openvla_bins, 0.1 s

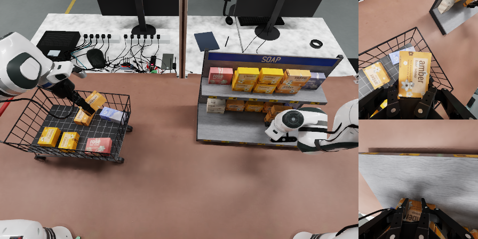R 523 28 1103, 26 10 96, -97 6 25, 35. L -378 -43 851, 36 54 76, 71 37 -60, 63. Camera 1011, 0 -54 -84

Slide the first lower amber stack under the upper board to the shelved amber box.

128 123 131 130 128 128 100 138 130 127 126 128 123 66
